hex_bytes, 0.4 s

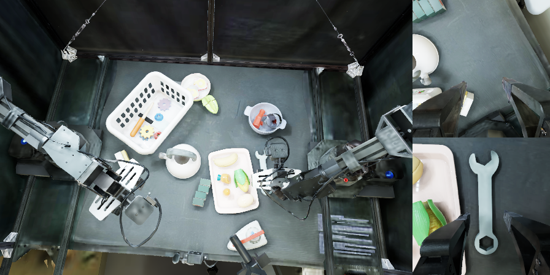R 213 894 199, -4 90 43, 100 1 8, 43. L -192 723 97, 17 98 -11, -59 1 -80, 44. Camera 942, 0 94 34, 100 0 0

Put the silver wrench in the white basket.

8018028717F180281D4DD80080080080080080043F
